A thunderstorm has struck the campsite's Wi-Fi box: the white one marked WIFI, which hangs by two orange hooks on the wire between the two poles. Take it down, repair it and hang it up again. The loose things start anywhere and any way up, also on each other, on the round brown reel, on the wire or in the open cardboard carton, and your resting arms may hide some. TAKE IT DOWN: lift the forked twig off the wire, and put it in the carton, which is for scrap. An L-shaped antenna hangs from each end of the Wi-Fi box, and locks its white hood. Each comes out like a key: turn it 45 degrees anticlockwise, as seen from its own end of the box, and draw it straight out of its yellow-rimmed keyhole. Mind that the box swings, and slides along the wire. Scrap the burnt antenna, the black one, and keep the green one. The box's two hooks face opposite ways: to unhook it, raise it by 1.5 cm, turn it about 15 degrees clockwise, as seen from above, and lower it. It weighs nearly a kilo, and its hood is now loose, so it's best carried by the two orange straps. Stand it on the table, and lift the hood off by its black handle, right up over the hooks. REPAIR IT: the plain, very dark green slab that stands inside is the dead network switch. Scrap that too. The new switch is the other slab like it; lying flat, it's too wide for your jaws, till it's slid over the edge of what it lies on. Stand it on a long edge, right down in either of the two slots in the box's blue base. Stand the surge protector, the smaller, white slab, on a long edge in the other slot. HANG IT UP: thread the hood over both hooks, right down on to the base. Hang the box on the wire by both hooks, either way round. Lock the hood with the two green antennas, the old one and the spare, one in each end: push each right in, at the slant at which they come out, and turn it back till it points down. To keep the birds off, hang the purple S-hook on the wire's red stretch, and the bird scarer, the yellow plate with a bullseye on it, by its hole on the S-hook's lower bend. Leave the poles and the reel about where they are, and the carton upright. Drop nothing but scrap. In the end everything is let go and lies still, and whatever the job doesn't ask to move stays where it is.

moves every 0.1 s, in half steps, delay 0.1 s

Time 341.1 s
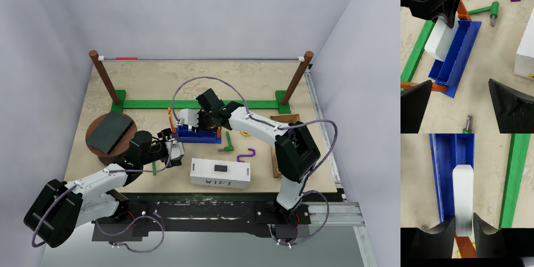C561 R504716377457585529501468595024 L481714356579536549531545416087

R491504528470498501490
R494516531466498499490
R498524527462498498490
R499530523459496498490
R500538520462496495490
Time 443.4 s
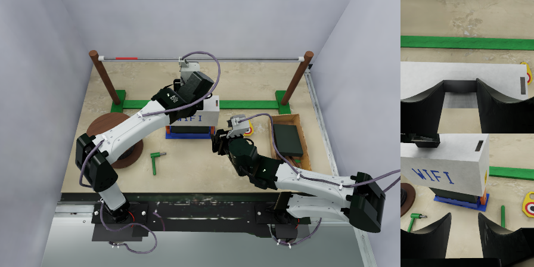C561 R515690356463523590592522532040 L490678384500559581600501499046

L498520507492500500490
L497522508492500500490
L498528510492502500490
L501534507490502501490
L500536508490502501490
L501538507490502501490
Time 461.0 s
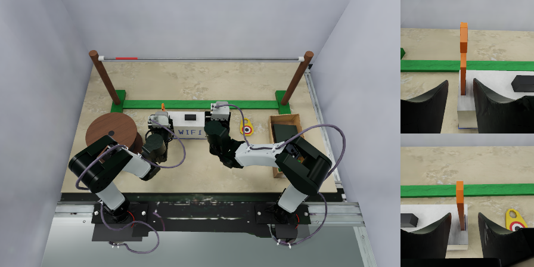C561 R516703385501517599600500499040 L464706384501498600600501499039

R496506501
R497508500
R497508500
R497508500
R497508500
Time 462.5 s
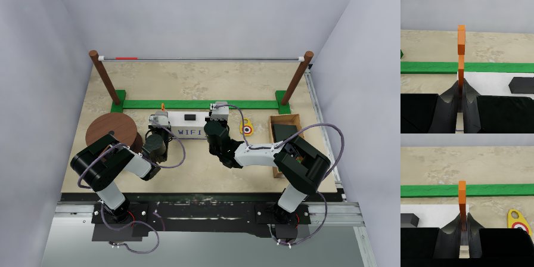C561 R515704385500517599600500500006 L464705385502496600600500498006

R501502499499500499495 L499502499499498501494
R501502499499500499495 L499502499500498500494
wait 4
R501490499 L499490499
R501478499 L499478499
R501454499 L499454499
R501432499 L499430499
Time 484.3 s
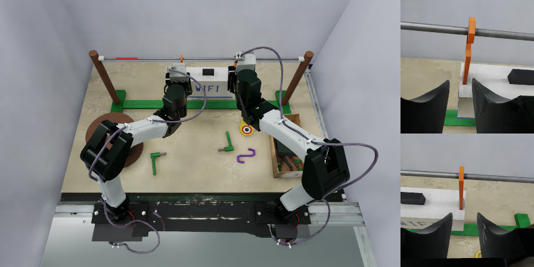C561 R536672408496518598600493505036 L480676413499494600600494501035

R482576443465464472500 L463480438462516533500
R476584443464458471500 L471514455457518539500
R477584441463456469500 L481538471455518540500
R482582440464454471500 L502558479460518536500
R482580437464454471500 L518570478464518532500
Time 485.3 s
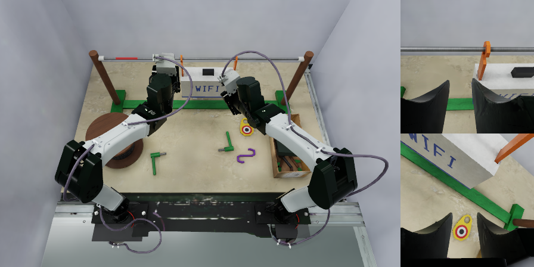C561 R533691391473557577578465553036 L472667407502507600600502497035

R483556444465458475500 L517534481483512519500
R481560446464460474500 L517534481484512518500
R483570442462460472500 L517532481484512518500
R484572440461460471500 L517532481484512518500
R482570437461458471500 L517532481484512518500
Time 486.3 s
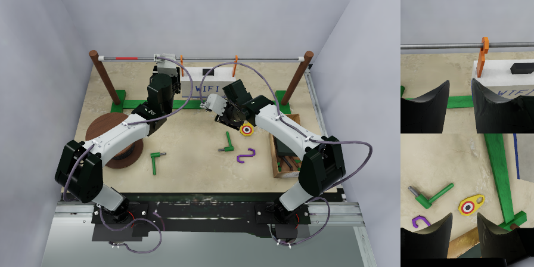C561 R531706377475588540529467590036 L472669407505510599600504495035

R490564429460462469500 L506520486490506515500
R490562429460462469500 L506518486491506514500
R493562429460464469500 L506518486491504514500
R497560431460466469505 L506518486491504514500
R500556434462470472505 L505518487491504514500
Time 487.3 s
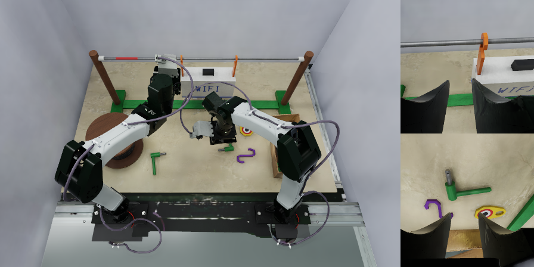C561 R528720365494599509486490599041 L472670406505512599600506494035

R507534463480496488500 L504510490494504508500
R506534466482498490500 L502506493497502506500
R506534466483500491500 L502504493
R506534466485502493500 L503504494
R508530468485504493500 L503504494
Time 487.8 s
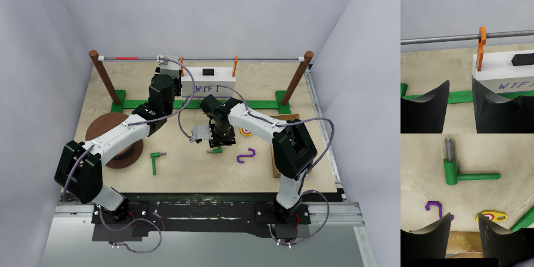C561 R528723365496600506483493598041 L473671405506513599599508493035

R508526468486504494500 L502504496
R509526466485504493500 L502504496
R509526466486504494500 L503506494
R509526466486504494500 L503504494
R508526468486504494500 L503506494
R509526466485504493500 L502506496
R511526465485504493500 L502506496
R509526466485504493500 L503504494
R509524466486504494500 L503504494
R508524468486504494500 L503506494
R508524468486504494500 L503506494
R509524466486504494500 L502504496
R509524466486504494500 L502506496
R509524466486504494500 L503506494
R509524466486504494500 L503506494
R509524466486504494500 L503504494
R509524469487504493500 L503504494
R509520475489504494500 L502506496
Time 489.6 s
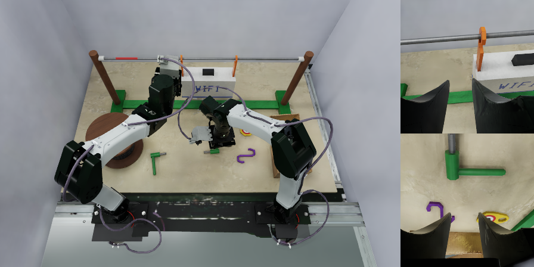C561 R528724363498600504482495598041 L473671405506513599599508493035

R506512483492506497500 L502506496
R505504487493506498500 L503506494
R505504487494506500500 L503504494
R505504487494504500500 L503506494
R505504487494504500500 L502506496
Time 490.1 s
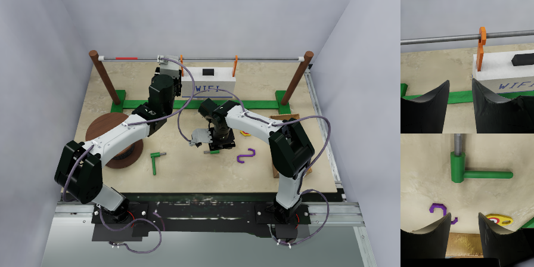C561 R528726362499600503482497598041 L473671405506513599599508493035

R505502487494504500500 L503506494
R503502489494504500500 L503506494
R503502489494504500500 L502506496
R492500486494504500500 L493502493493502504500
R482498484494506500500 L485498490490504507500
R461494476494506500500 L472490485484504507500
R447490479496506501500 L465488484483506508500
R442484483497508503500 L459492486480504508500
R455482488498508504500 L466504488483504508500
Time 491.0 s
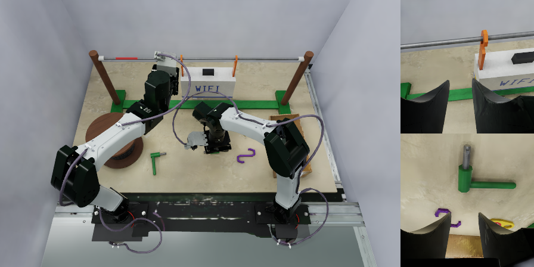C561 R522726359500600502481498598041 L469666404507517598599509491035

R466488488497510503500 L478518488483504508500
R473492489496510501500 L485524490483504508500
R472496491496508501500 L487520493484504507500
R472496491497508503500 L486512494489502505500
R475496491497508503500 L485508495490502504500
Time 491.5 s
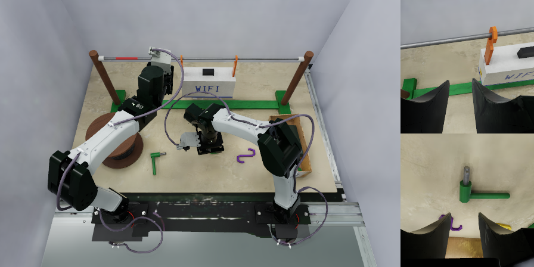C561 R516726358500600501482499598041 L466666402509524597599511488035

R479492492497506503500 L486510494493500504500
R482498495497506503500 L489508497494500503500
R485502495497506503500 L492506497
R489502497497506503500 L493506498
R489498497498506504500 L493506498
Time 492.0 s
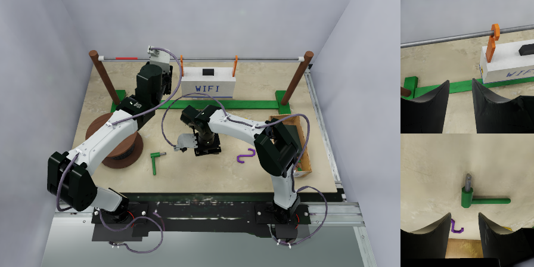C561 R515727357501600501483499599041 L466667402509526596598512487035

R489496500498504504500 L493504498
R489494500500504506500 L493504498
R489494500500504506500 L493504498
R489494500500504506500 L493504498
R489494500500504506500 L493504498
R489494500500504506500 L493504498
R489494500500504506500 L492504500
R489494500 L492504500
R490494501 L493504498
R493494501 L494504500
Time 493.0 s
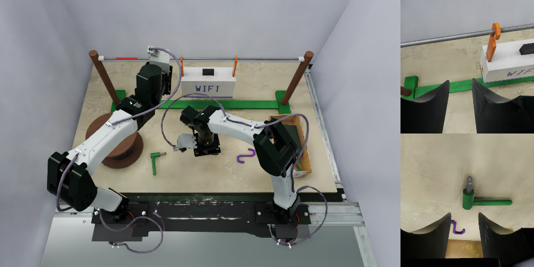C561 R514728356500600500485500599041 L465667402509526596598512487035

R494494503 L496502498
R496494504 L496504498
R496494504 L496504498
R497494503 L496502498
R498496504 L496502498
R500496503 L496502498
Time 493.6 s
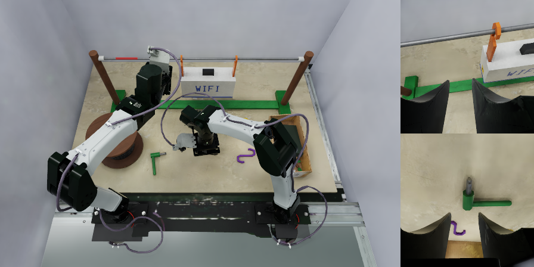C561 R514727356499600500485500599041 L465667402509527596598512487035

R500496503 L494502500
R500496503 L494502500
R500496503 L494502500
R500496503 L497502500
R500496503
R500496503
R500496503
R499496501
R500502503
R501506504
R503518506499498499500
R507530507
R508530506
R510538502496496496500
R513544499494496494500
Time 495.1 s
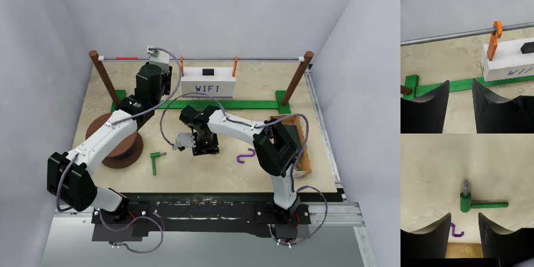C561 R512728357497600502485498599041 L465667402509527596598512487035

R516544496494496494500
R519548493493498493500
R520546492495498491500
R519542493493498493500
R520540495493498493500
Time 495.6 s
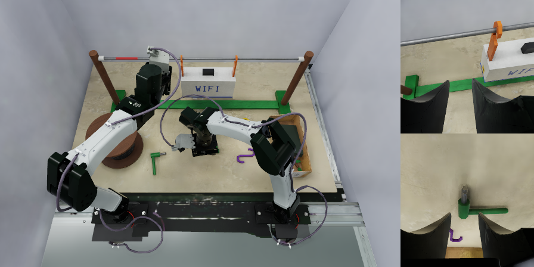C561 R512731358497600502484498599041 L465667402509527596598512487035

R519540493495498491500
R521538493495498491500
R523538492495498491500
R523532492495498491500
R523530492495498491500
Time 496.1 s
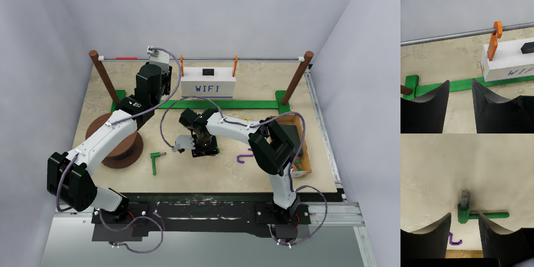C561 R511733358497600502484498599041 L465667402509527596598512487035

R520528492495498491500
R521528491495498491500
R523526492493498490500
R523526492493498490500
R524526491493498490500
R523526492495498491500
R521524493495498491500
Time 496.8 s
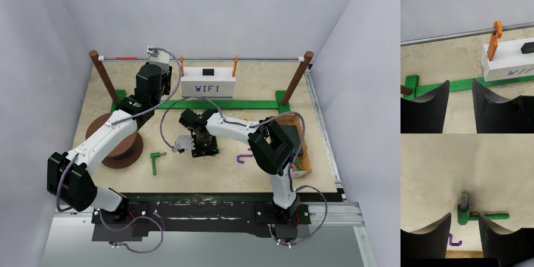C561 R511734358497600502484497599041 L465667402509527596598512487035

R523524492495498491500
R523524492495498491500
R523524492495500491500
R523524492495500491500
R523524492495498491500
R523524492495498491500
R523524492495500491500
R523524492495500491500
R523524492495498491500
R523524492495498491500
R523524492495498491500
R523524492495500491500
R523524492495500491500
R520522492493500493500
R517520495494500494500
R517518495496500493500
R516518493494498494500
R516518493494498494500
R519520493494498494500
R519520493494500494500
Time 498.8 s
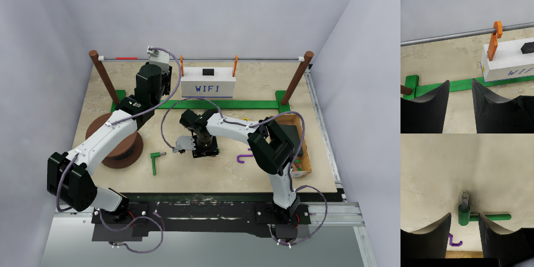C561 R512735358497600501484498599041 L465667402509527596598512487035

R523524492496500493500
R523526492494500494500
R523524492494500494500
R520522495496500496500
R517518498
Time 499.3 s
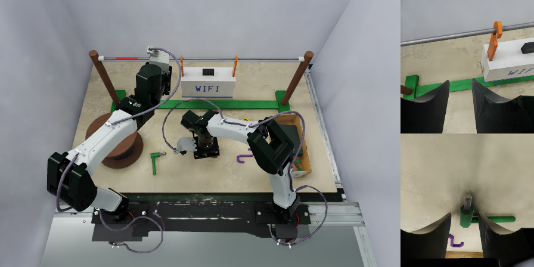C561 R514736357499600501484499599041 L465667402509527596598512487035

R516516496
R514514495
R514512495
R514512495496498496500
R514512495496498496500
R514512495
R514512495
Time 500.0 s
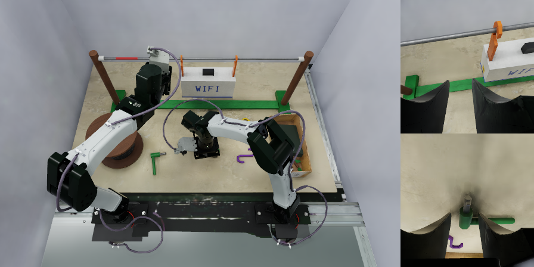C561 R514737357498600501484499599041 L465667402509527596598512487035

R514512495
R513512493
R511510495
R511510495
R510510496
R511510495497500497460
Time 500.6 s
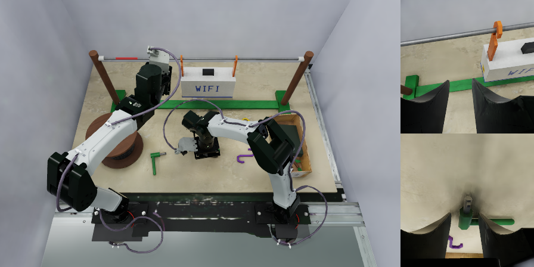C561 R514737358498600501484499599041 L465667402509527596598512487035

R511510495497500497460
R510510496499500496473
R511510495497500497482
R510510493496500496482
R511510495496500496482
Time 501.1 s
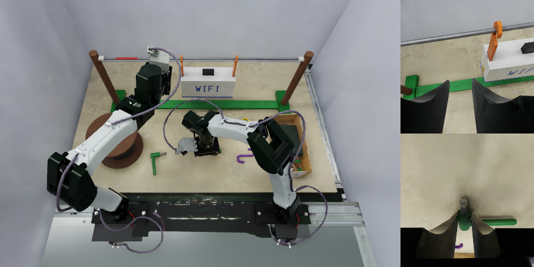C561 R514737357498600500483499599019 L465667402509527596598512487035

R510510493
R509510495
R509510495
R509510495
R509510495
R509510495
R510510496
R509510495
R507500496
R507492496
R504468496
R502446496
R496426501497508500490 L497504497497502497500
R486414508500514506490 L496510496496506493500
R481422509500526511490 L492524488493512484500
R483430511498538513490 L489536480489518474500
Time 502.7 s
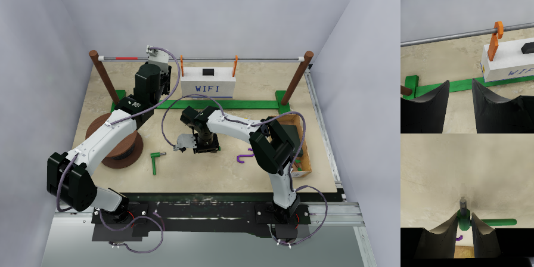C561 R513730358498600499486500599019 L464667402511527596598511486035

R483440511498548516490 L491554464484526466500
R478442515498554518490 L498564458480530458500
R476448515498556521490 L507564449478534454500
R471450516498558521490 L515562444479538451500
R470450518498558524490 L519558435479538449500
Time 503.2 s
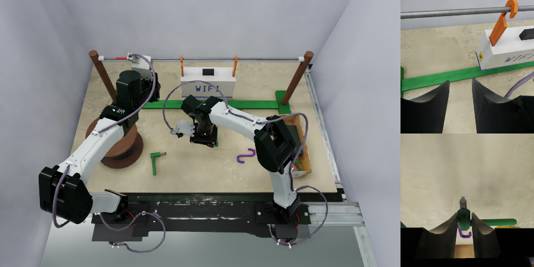C561 R510723361489599500514502599019 L458675395528532590596489475035

R466448519498558524490 L521552430479538449500
R464450520498558524490 L523548423479538449500
R464448523499560525490 L526544417477540450500
R463448525499560525490 L526542412476540448500
R461448526501560527490 L525540407474540450500
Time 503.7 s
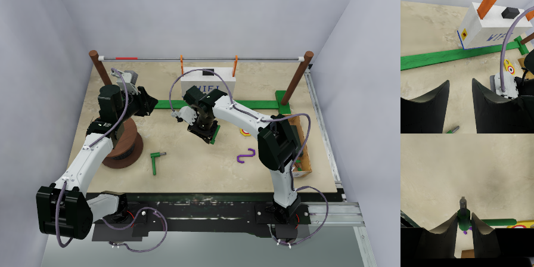C561 R507719364481598502544507589019 L456683383551531580584460463035

R457442530505560528490 L535540412473538448500
R452440534506560530490 L544540416473538448500
R454436536506560530490 L565544435471534450500
R452428540508560531490 L577546454470528451500
R454426541509560533490 L581538478473522457500
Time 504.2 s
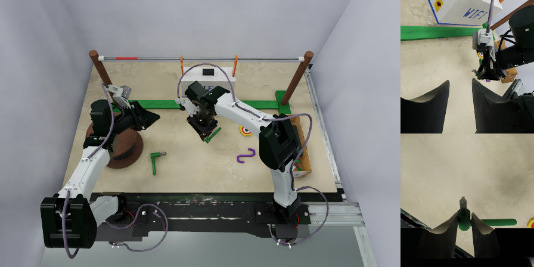C561 R502717366474596507570514570019 L461689371570524567563434458035

R454424541509560533490 L584536492475516465500
R455422540510560534490 L564526500482510476500
R455418543512560533490 L545518504489506483500
R457414544513562534490 L521516505493500490500
R458414546515562533490 L511520503492498494500
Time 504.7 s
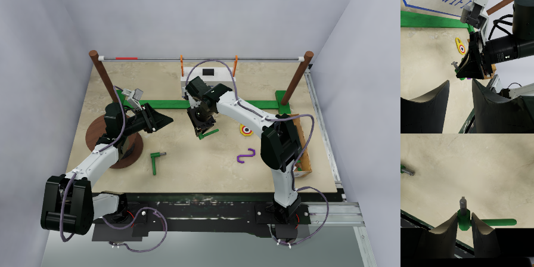C561 R497713369467593515587523544019 L473691371578517560549423459035

R459414547515562533490 L509524497492498497500
R461414549515564530490 L509526495490500498500
R461416549515564530490 L507528493490500498500
R461414549515564530490 L507530493489500500500
R459410550516562532490 L506530494489500500500
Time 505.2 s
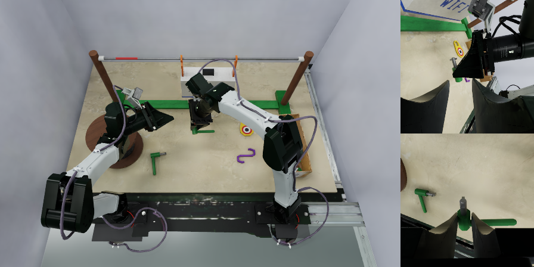C561 R493709374466590525594532513019 L473690372578516560548423458035

R458406549519562532490 L504532493489500500500
R456404547519562532490 L506530492489500500500
R457404544519562532490 L506532492489500500500
R458402546518562533490 L506532494489500500500
R461404546518564533490 L504532493489500500500
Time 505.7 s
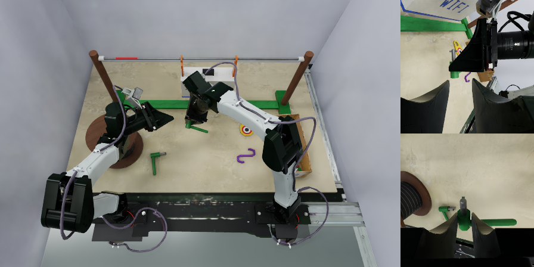C561 R488704378468587537590540483019 L473690372578516560548423458035

R462406547516564532490 L506532492489500500500
R464410546516564532490 L504532493489500500500
R466416543516562529490 L506532494489500500500
R474434539512556524490 L506532494489500500500
R479450533509550519490 L506532494489500500500
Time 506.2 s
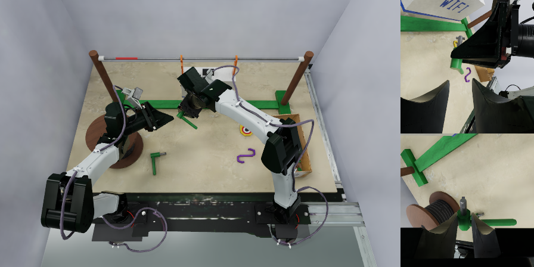C561 R482693383470581550573553458019 L473690372578516560548423458035

R482460531508544514490 L506532494489500500500
R487466527505540511490 L506532494489500500500
R487466524507536510490 L504530493489500500500
R491466522507532510490 L503520494492500500500
R492466521508528509490 L502508496
